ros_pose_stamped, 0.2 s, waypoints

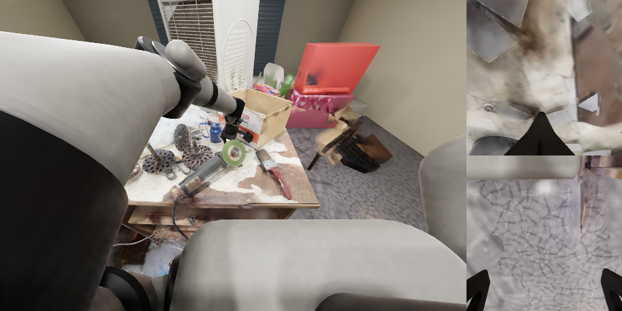R 121 -261 -210, -1 0 -100, 100 0 -1, 89. L 570 91 17, 6 22 -97, -97 24 -1, 0. Base. Camera 64 59 459, 70 0 -72, 0 -100 0
right_pose: {position: {x: 0.1211, y: -0.2614, z: -0.2096}, orientation: {x: -0.706, y: -0.709, z: 0.002, w: 0.005}}
right_gripper: {position: 0.0891}
left_pose: {position: {x: 0.5703, y: 0.0910, z: 0.0173}, orientation: {x: -0.612, y: 0.782, z: 0.066, w: 0.093}}
left_gripper: {position: 0.0000}
base: {forward: 0.0000, left: 0.0000, turn_left: 0.000}

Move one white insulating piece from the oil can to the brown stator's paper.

right_pose: {position: {x: 0.1210, y: -0.2613, z: -0.2096}, orientation: {x: -0.704, y: -0.710, z: -0.001, w: -0.001}}
left_pose: {position: {x: 0.5708, y: 0.0893, z: 0.0129}, orientation: {x: -0.609, y: 0.785, z: 0.064, w: 0.092}}
base: {forward: -0.0013, left: 0.0001, turn_left: 0.000}
